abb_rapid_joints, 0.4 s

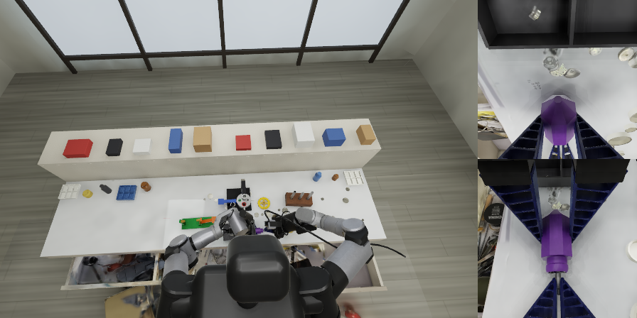R joints -58 -65 92 -90 41 -29 -12, 296 -138 19, -3 70 -72, 100 4 0, 6. L joints -44 18 -54 -90 46 73 -66, 293 -83 17, 1 -34 -94, 100 3 0, 31. Camera 31 19 1317, 49 -2 -87, -5 -100 0
T_ROB_R: MoveAbsJ [-57.8,-65.0,92.2,-90.1,40.5,-29.3,-11.5], vmax, fine, tool0;
T_ROB_R: g_MoveTo 5.5;
T_ROB_L: MoveAbsJ [-43.6,17.8,-54.2,-89.9,45.7,72.5,-66.4], vmax, fine, tool0;
T_ROB_L: g_MoveTo 30.9;

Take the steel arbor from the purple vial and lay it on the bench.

T_ROB_R: MoveAbsJ [-55.1,-67.1,89.5,-87.5,38.5,-33.3,-16.1], vmax, fine, tool0;
T_ROB_R: g_MoveTo 0.0;
T_ROB_L: g_MoveTo 0.0;
